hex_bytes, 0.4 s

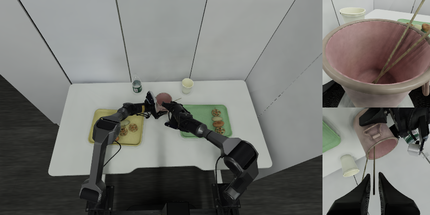R 75 849 518, -17 60 78, -90 -42 13, 12. L 23 991 589, 85 41 34, 37 -1 -93, 90. Camera 1034, 1 86 50, 100 -2 0

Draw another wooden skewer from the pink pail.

7F47F4803800800800FFF8017F88068007FD7F9812
